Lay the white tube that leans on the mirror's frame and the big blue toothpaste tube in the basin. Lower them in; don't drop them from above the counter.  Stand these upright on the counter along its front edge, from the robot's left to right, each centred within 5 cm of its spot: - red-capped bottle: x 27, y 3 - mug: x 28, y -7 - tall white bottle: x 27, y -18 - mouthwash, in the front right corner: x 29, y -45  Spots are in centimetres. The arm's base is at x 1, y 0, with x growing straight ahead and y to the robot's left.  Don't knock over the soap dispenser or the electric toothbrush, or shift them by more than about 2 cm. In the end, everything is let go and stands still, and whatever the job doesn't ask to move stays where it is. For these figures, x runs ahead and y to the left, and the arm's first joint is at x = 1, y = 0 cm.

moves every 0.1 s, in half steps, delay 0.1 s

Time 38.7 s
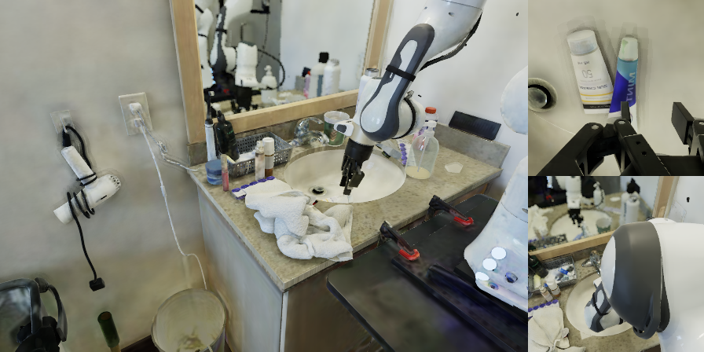C531 R566631457484599498501498400053e614473414

R544350538500526500520
R549360550501528501511
R549366558501526501500
R551372567503524503500
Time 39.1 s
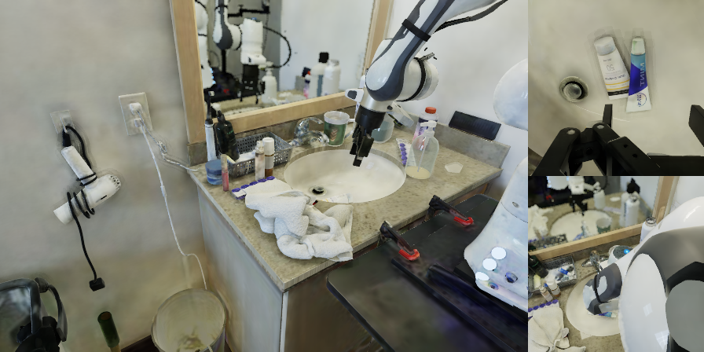C531 R573610465484599501485498401073e620461398

R552374574503524503500
R550374584502524506500
R548372591502522506500
R547374595504522507500
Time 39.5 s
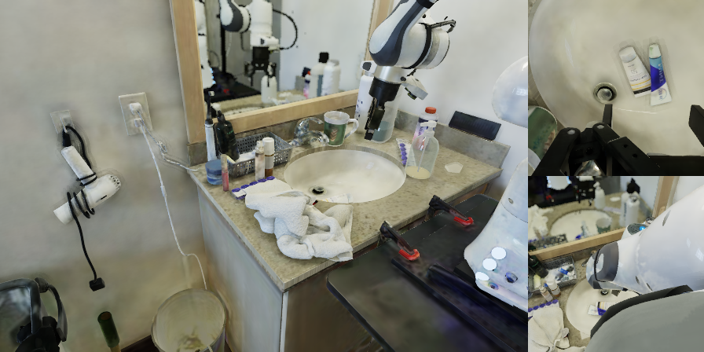C531 R583593475486599504470500405073e618455386

R545376596502522509500
R546378598502524509500
R549380601501526510500
R550384605502528511500
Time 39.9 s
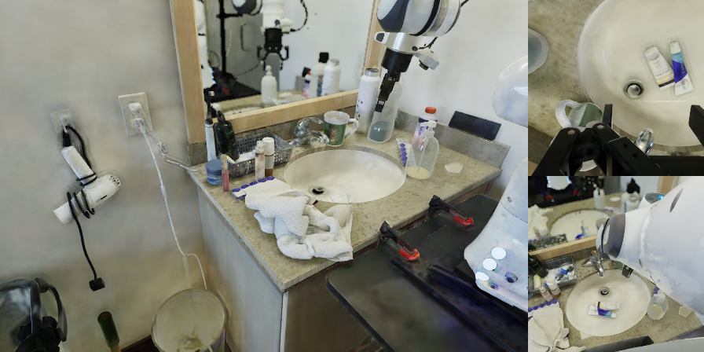C531 R592575487488599507458501409073e617453380

R552388607502528511500
R554394612502528511500
R558400617501528510500
R553422614501526510500
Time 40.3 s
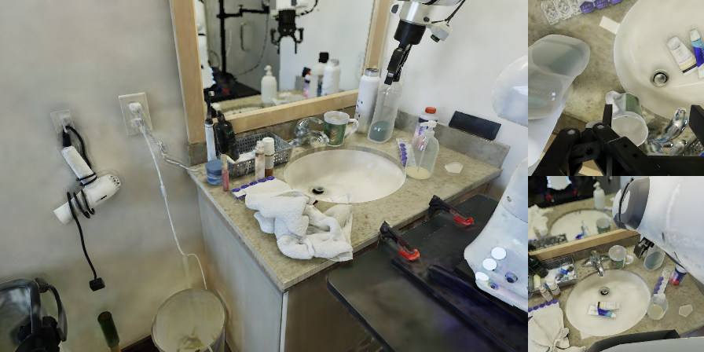C531 R601559500488599511444503417073e619453381

R547444613499522511500
R543460609499520511500
R527480588498514513500
R526488587498512513500
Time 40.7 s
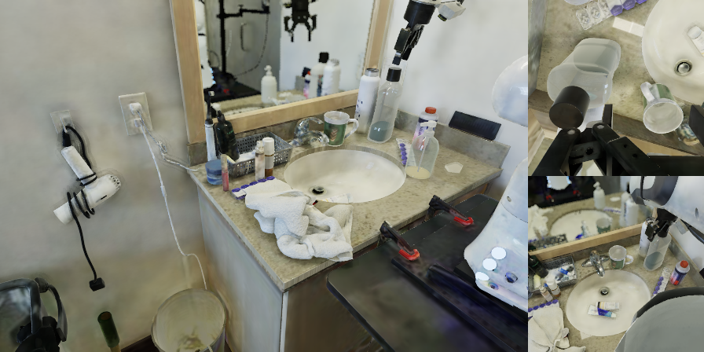C531 R610550512489598514435503424073e623455386

R525494585499510511500
R525496585499510508500
R521498581499510508500
R514500570498508510500
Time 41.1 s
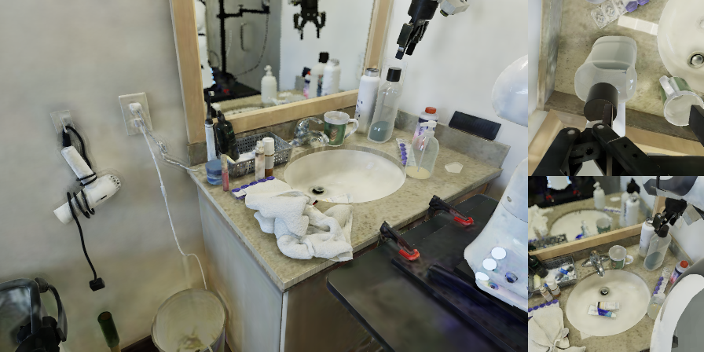C531 R614548519489598515430503429073e628458392

R510502563498506510500
R511504557499504508500
R508504552499502508500
R508506549501502507500
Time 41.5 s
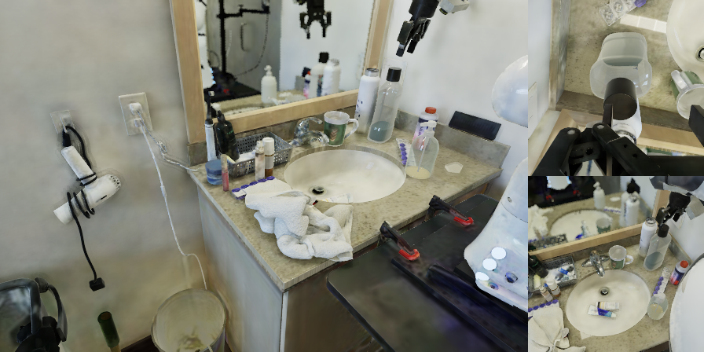C531 R617547524489598515428502431073e630460396

R507506547501502507500
R506506546501502507500
R506508543499502508500
R503508537498500507500
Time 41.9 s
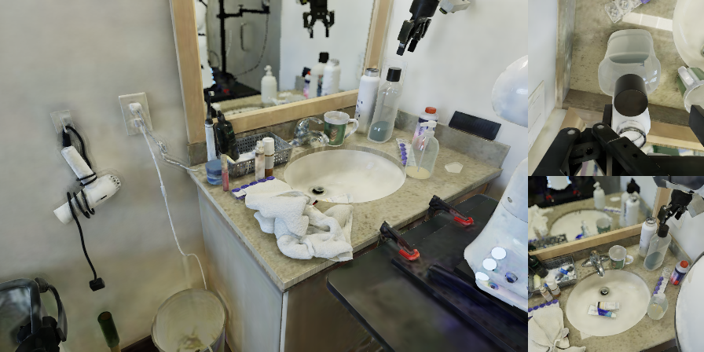C531 R618547527489598515426502432073e631461398

R502508533498500507500
R500508530500498506500
R498508528500498506500
R500508527500498506500
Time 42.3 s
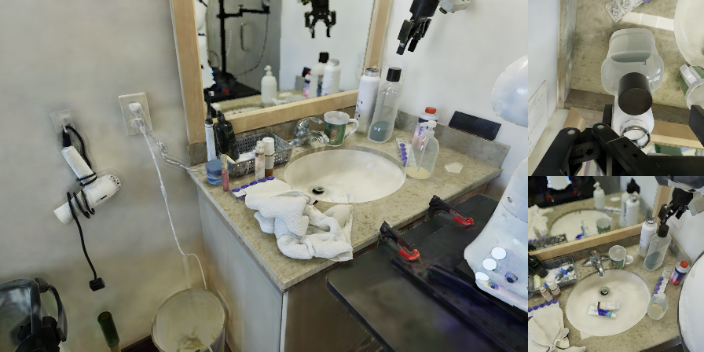C531 R618547528488598515426502433073e632462400

R500508527500498506500
R501510526500498506500
R500510524500498506500
R498510525500498506500
R498510525500498506500
R498508525500500506500
R501508526501500507500
R501508526501498507500
R501508526501498507500
R500508524501498507500
R498508525501498507500
R498508525501498507500
R498508525501498507500
R498508525501498507500
R498508525501498507500
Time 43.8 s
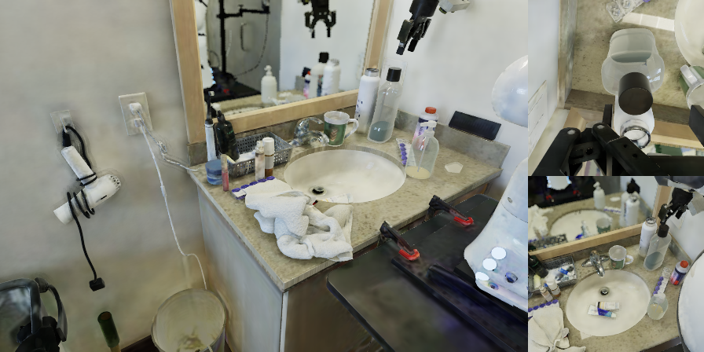C531 R618547528489598515426502433073e632462400

R499508523500498506500
R497506518
R498504510
R498500504
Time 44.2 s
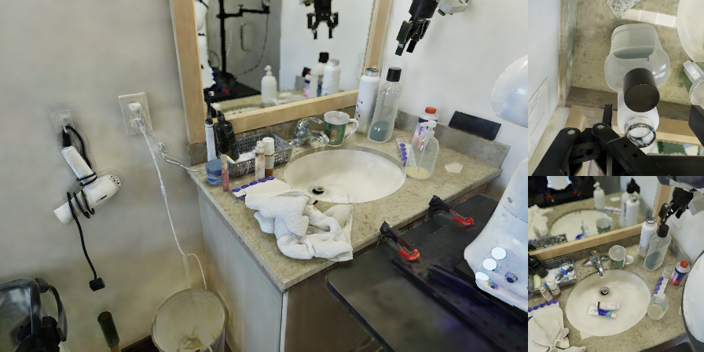C531 R618549531486598515426500433073e633464402

hold
hold
hold
hold
hold
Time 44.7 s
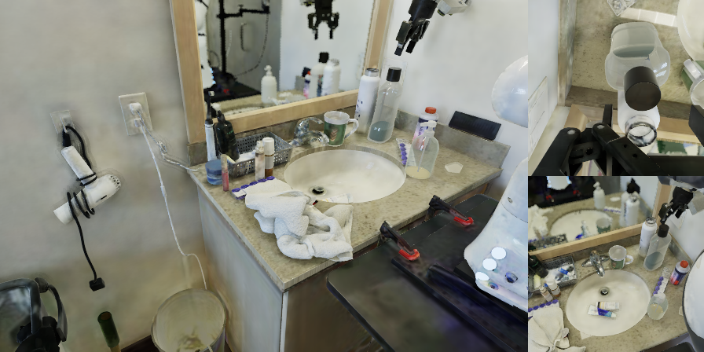C531 R618548531486598515426500433073e633464403

hold
hold
hold
hold
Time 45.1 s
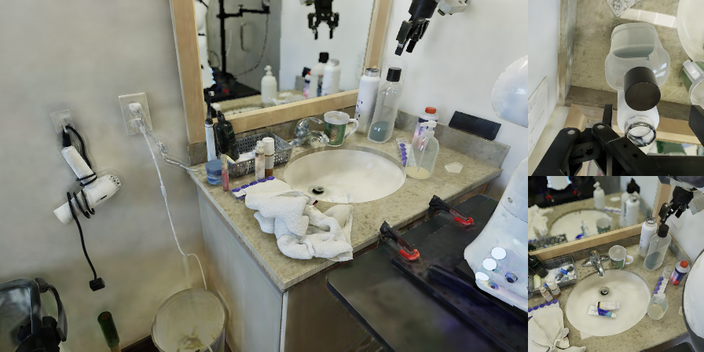C531 R618548531486598515426500432073e633464403

hold
hold
R496526504
R491552508
R489568512
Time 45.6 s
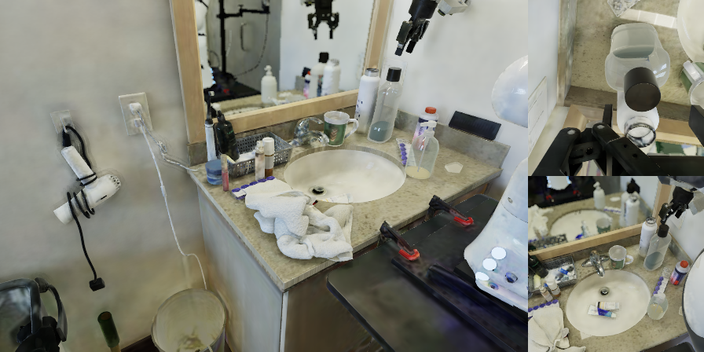C531 R618550531486598514427499432073e633465404

R489574515
R495556515
R498548515506502498500
R501540513507502496500
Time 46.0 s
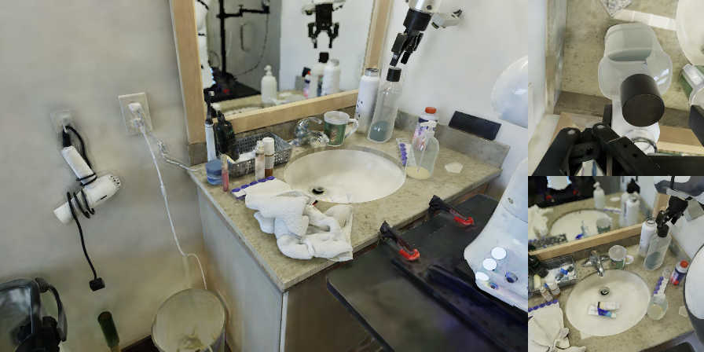C531 R616559532484598512427496431073e634468407

R499536511507502496500
R499530508507502496500
R501528507506504498500
R501526507504504496500
